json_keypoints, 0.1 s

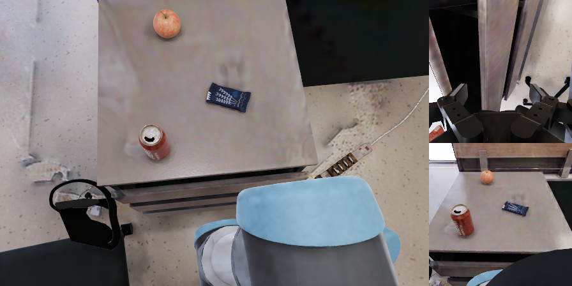R 239 -190 -24, 45 40 -80, -86 -4 -51, 85. Camera 154 18 889, 30 -5 -95, -16 -99 0
{"arm": {"points": [184.9, -237.8, 71.5, 284.5, -188.0, 2.6, 194.1, -191.7, -50.7]}}

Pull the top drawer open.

{"arm": {"points": [165.5, -230.3, 54.0, 273.4, -188.3, -7.2, 186.7, -182.8, -66.2]}}
